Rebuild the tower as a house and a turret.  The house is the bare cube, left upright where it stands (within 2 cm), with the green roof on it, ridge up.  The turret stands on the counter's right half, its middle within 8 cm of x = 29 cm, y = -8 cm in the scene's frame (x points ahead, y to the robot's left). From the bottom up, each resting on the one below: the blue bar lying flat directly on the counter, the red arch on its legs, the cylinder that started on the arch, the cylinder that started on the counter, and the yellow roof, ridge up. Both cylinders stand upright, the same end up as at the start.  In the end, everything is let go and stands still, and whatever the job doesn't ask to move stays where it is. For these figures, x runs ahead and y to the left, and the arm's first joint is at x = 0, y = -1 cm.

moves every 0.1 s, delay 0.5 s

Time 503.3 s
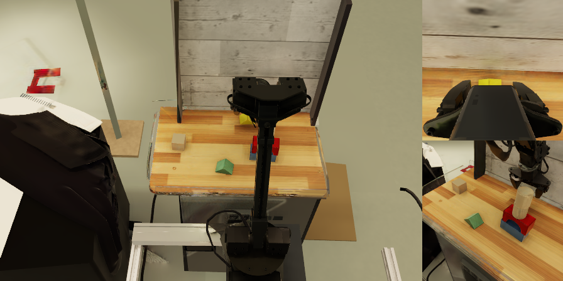C553 R527692418498590544400498501055

R498508499
R498505500
R498502499
R497499500
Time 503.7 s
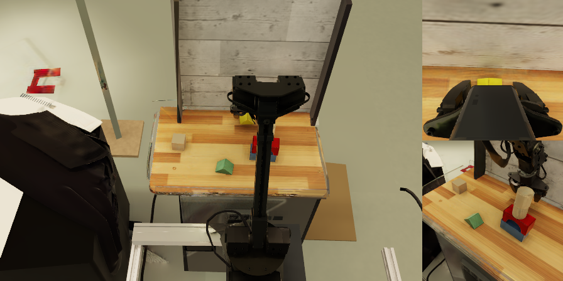C553 R527695418498590543400498501055

R498499500
R497499499
R497499499
R498498501
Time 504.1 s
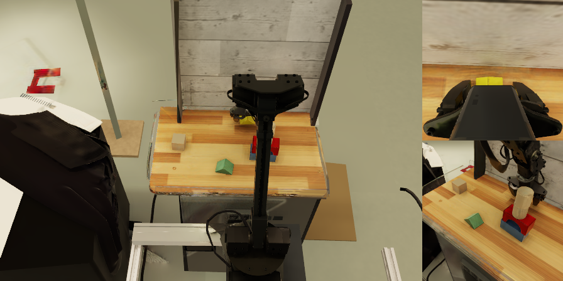C553 R527698418498590543400498501055

hold
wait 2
R499500500
R498501500500501500500
R498502500
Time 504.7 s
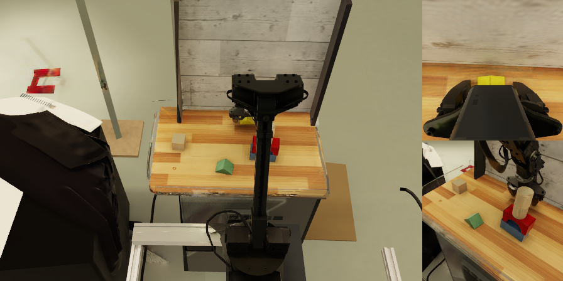C553 R526698418498590543400497501055

hold
R500502500
R501502500
R500503499
R500503500
R500503500
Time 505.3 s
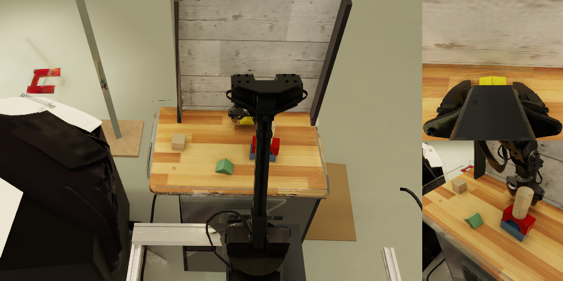C553 R525698418498590543400497502055

R500502500
R500502500
R501502500
R500503499
R501503499
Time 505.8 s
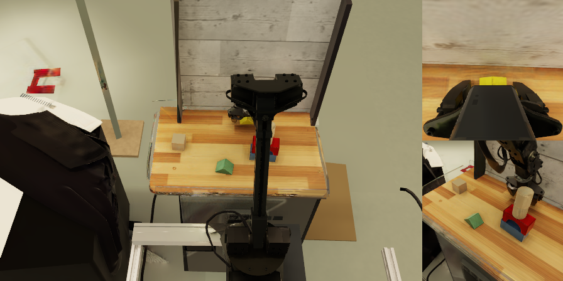C553 R525698418498590543400497502055

R500503499
R500504499
R501504499
R500504498
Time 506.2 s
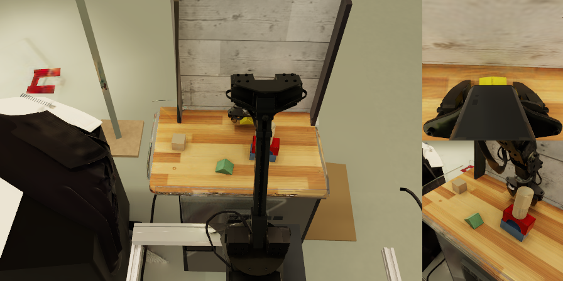C553 R525698418498590543400497502055

R500505498
R500505498
R500500500500500500500
hold
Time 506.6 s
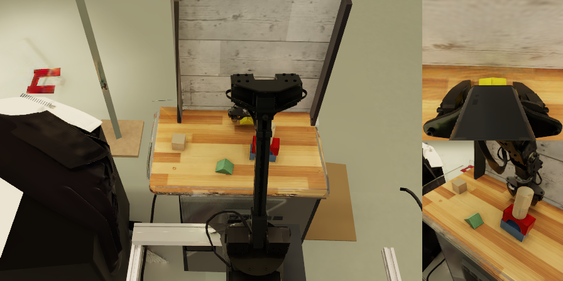C553 R526698419498590544400497502055

hold
hold
R500501500500500500460
R499501500500500500460
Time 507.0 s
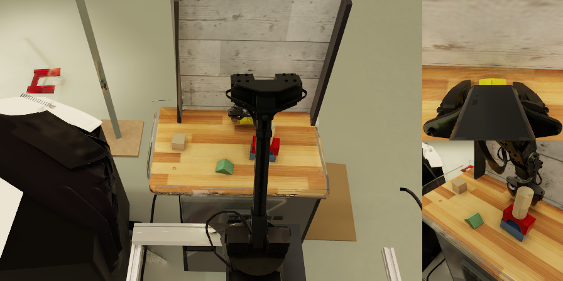C553 R526698419498590545400497502055

R500501500500500500460
R500500500500500500465
R500501499500500500465
R500500500500500500465
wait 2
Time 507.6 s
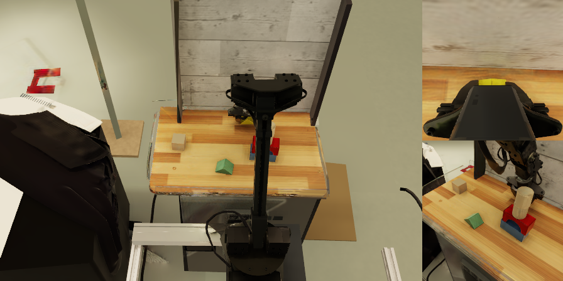C553 R526698419498589545400498502036

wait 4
R504494499500501500490
R508488498499502500490
R500484496499504500490
R491481494500505500490
R487481494501509500490
R487483496502514500490
R487487495502515499490
R487489493502516499490
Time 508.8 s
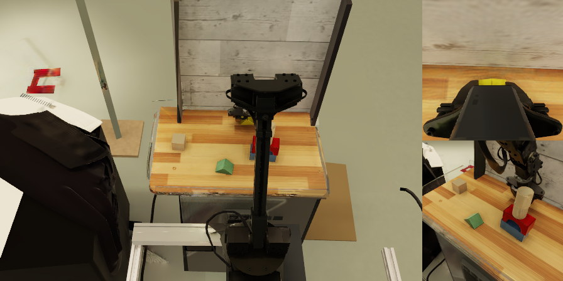C553 R526698418499590543400497503036

R486490493502516499490
R486491493501516499490
R486495494501516499490
R486498494501516498490
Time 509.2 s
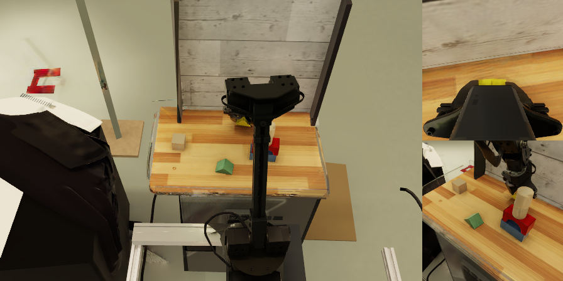C553 R523695415506591541403497523036

R488501495501515498490
R490501496501514499490
R492501498501510499490
R495501501501505499490
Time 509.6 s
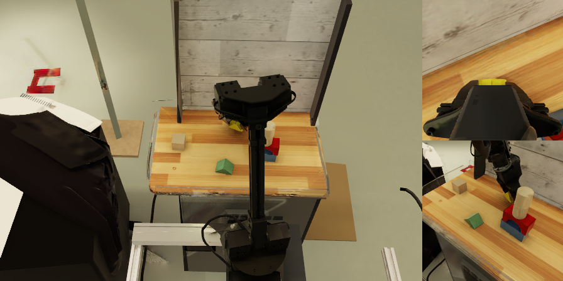C553 R518695410517591537412497548036

R497502502501504499490
R499502502501505499490
R499503502501504499490
R499502503501504500490
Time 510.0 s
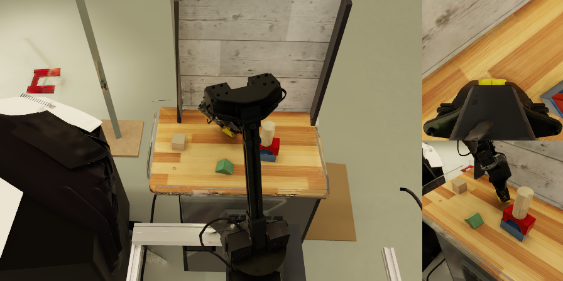C553 R514696407526591533425498566036

R500500502
hold
hold
R500499502
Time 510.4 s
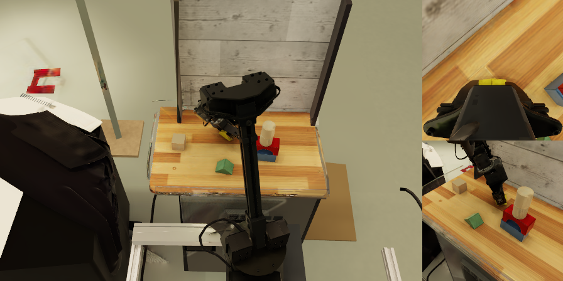C553 R513698407528591531430498571036

hold
R500498501501500499521
R500498501501500499521
R499488502501500500518
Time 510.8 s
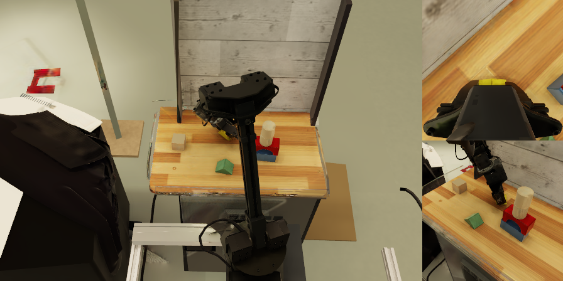C553 R512698407529591531431497572036

R500478503503500500500
R502477503502494502500
R505480503500489504500
R505485503500487505500
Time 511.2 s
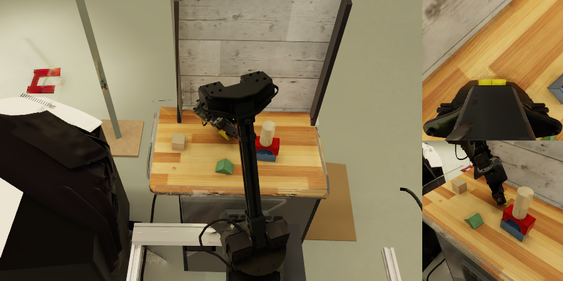C553 R512698407529590531432497573046

R503490503499485505500
R504492503498485504500
R503492503499485504500
R503491504500485503500
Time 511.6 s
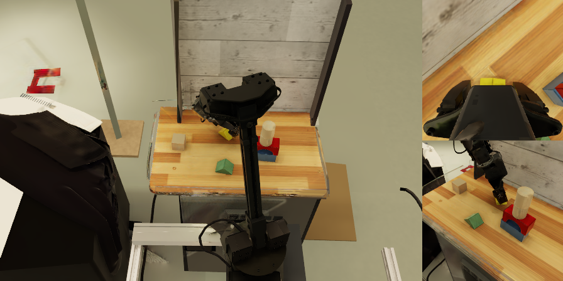C553 R512695407528591531426500567055

R502489506500485503500
R502491504498485503500
R504493501497486502500
R503496501496486501500
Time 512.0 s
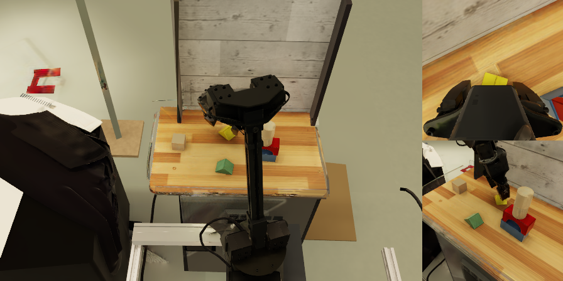C553 R511693407515594529412500547055

R503500499495486501500
R502499501496484501500
R502497501496484501500
R502497501496485500500
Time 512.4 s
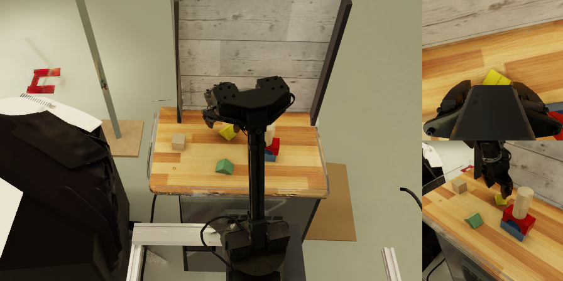C553 R511692407505596526403499523055

R502499500495485500500
R502499501496484500500
R502499502496485499500
R503499501496485499500
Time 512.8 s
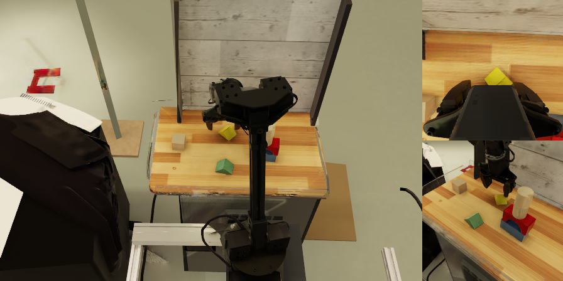C553 R510691407498598520400498498055

R502499501496485499500
R500499501497487499500
R497499501498487499500
R495499501498488499500
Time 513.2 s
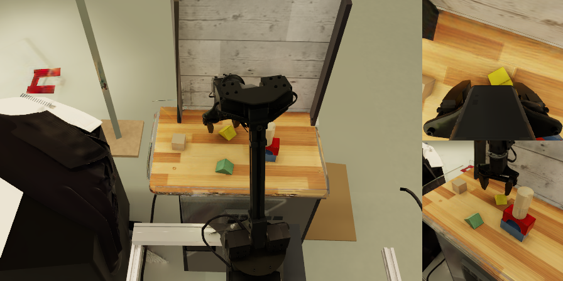C553 R510692407495599512404498473055

R496499501497486498500
R499499500497483497500
R500499501498486497500
R499498501499490498500
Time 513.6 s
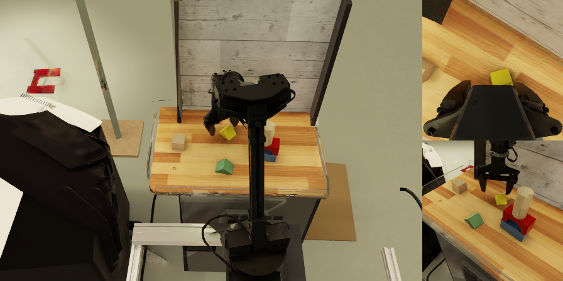C553 R510692407495600505412498453056

R499498501500494499500
R500498501
R500498501
R501498502
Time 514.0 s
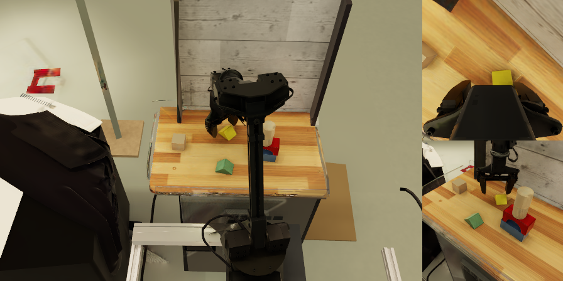C553 R510693407497600499421497438056

R501498502
R500498501
R500498501
hold
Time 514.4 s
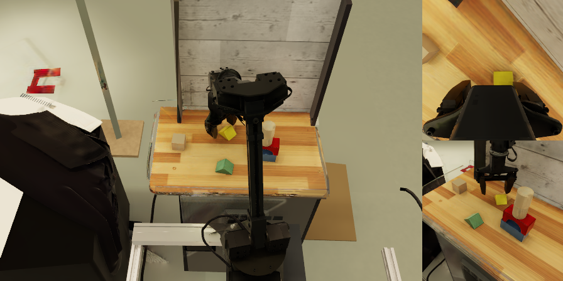C553 R510693407498600498425497434056

R511496504500501500500
R521493508500503500500
R519507506501503500500
R514521503
R508524500
R505521497
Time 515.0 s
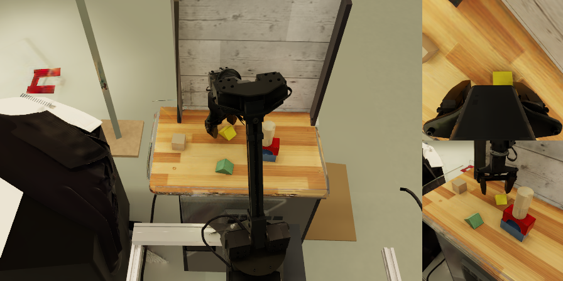C553 R510692407499600498426498432056

R504512499500501500460
R503507499500501500460
R504504499500501500460
R503503499500502500473
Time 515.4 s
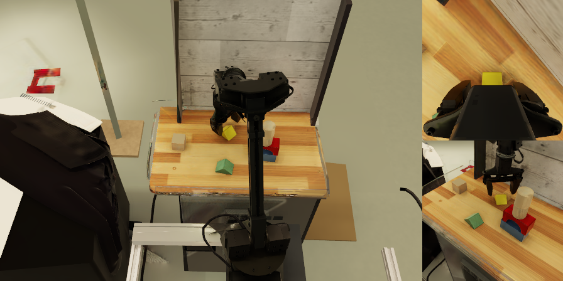C553 R513695409499600499427499432056

R503490501501502500473
R503478502501502500473
R509466496
R514458491
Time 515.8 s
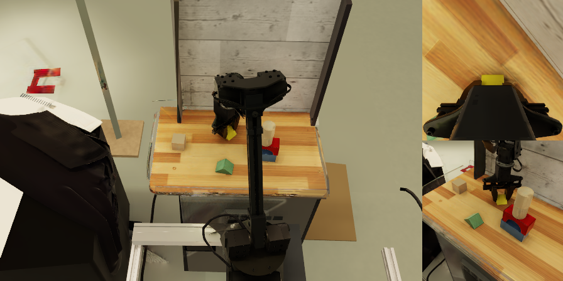C553 R513699409499600498427498431028

R512470494
R507488497
R505498499
R504500498
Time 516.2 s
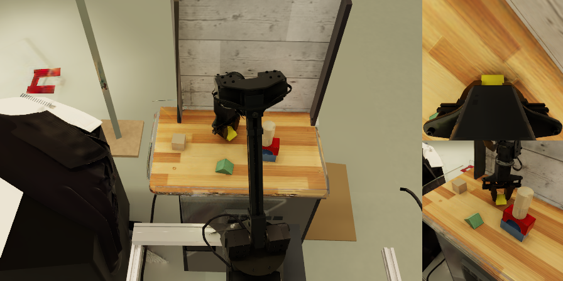C553 R513696408500600496427497431028

R504499499
R503499499
hold
hold
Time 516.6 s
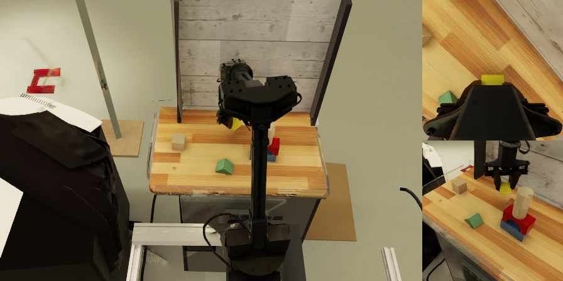C553 R516686407499600499427499432028

hold
hold
R502484500
R504469499
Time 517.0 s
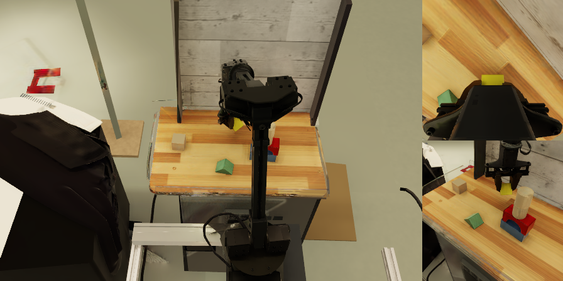C553 R517686407499600499426499433028

R513457491
R521453484
R525461480502501500490
R525471481
R523484481
R521491483
R518494486
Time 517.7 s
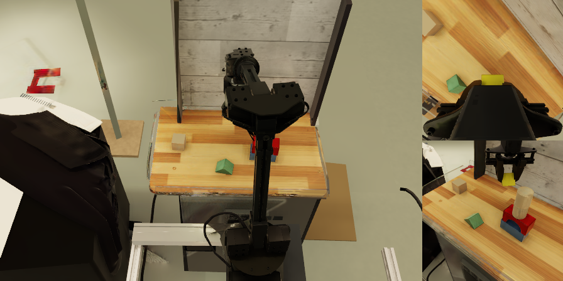C553 R520675403499600497427497432028

R511497491
R506504496
R503509498
R503510500
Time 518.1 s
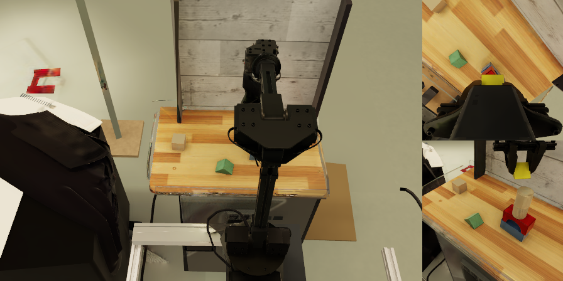C553 R529665395499600498427498432028

R503509502
R502510502
R501509501
R501509501
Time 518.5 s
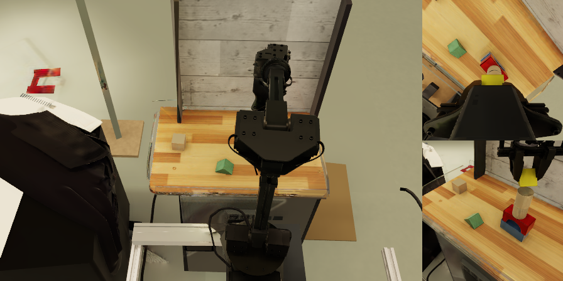C553 R532665392499600497426498433028

R501509502
R501507502
R500505502
R500503503
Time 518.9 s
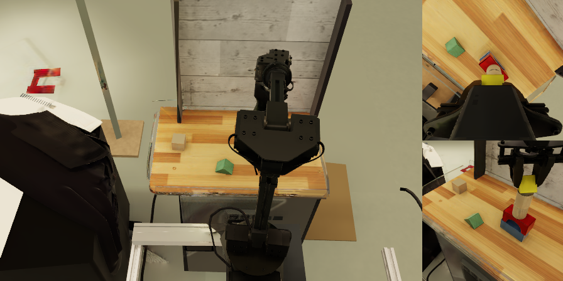C553 R533667391499600498426498433028

R500503503
R500504502
R500503503
R500502502
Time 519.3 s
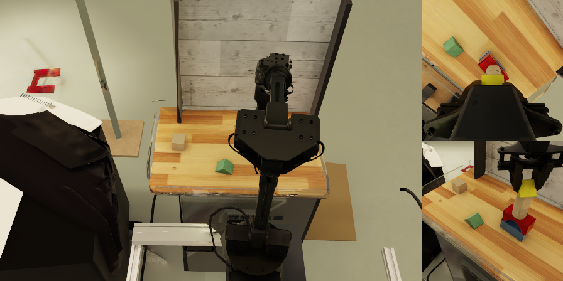C553 R534669391500600499426499433028

hold
hold
R500500501500500500529
R499499500499500500529
R499486500500499501524
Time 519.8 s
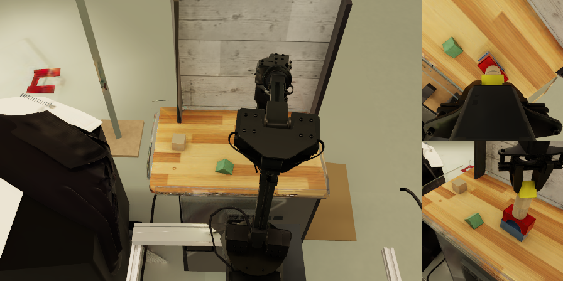C553 R534669391500600499426499433028

R499472499501499501505
R490465498501493500500
R480464496502487500500
R472475492502486500500
R467487488501487500500
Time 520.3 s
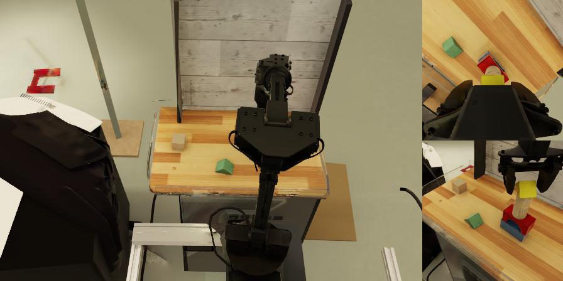C553 R534669391500600498426498432053

R466504488500485500500
R467516489501484500500
R477513493501489500500
R484517494500490500500
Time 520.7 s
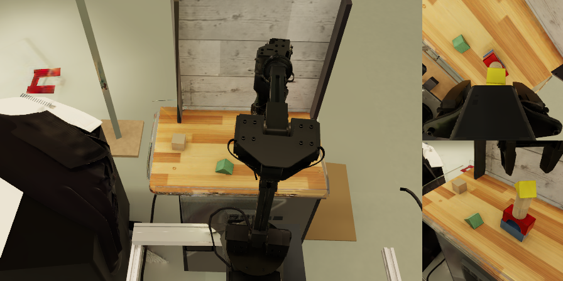C553 R531660391499600497432498427055

R487525496500488500500
R487532493498487500500
R489530494499488500500
R492528494498490500500
